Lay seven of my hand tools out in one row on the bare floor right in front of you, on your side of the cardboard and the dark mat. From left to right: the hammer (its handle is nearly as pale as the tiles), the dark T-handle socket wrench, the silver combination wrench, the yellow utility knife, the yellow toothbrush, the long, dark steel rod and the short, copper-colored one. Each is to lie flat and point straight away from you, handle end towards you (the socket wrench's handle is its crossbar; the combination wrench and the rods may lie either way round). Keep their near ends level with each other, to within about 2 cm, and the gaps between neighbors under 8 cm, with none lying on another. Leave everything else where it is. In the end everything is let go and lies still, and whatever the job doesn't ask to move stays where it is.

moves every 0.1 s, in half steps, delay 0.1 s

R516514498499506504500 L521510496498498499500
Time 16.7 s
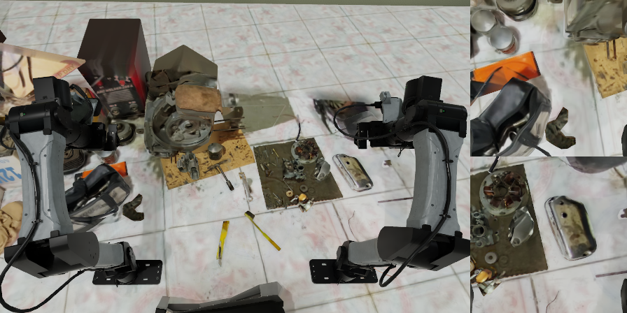C556 R600648365501588548600499502098 L411648358497588548600501505098

R534528496495512507500 L541520489496496499500
R564558491487530516490 L580538478493490495493
R581576487484542524490 L603544470494482493493
R595592489478560532483 L619552466493472491489
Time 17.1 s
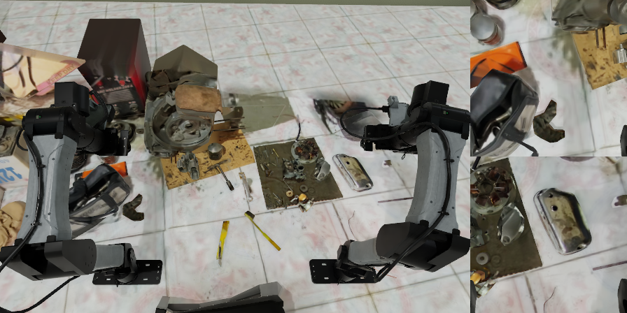C556 R610655363503590543599503487089 L424655355500591542600499501093

R599600490474574539488 L621556467491462490492
R600598493474584539482 L620562470489454489487
R597598489472592536488 L619564472487446488490
R596596487472596532482 L620566475485442490486
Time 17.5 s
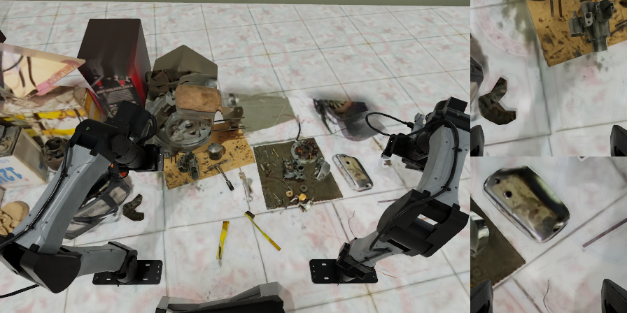C556 R628671361501596527583514447067 L448665348502594534599495509079

R598596481470600527488 L623570474482440491490
R605598480468600520483 L625570473482440491485
R611594480467600513489 L627570469482440491489
R604576483474584505489 L630568470482442491486
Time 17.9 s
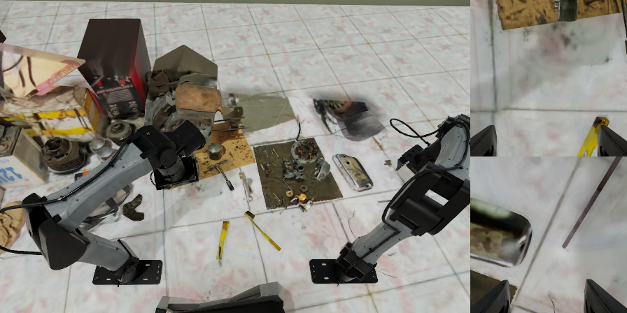C556 R645689359497599510546511412045 L470678342499598521596495529062

R592564485478570500494 L637564469483444489490
R569544484484550498495 L644558469483448489487
R553532487488536497500 L646558464481450488491
R530516490493522497500 L645560461480454490489
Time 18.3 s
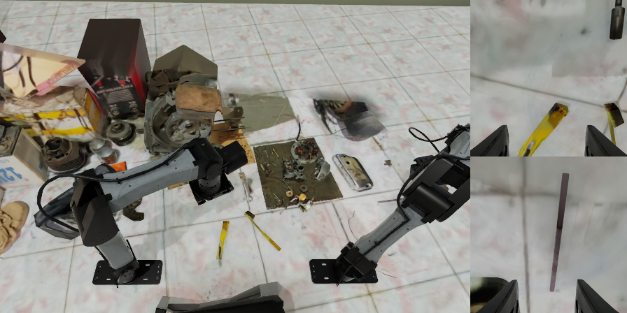C556 R658699358498600503518503402038 L493689337498599512587496548047

R514504491494512500500 L641562460481458493492
R506498491494506500500 L625556462483464495492
R503498493494504500500 L609550464484470498495
R500502489493504501500 L577536470487476499495
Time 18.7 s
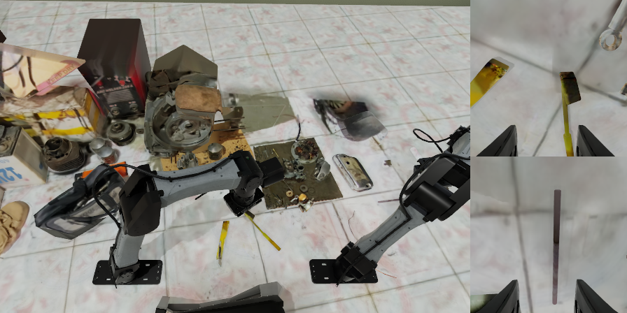C556 R660699358499600503514503401038 L516700332501600504579497561038

R497502490493504501500 L553526476490482503500
R497502490495502502500 L525512482494488504500
R497502490495502502500 L507504488494492504500
R498502488495502502500 L492502488495494507500
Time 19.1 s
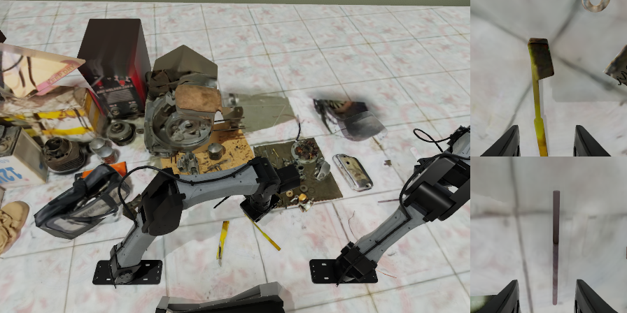C556 R660699358500600503514503401038 L524703331503600502575497566037

R497502490493502501500 L491502490495496507500
R497502490492502503500 L490502492495496507500
R496502490492502503500 L490502492495498507500
R498502488494502504500 L490502492495498507500
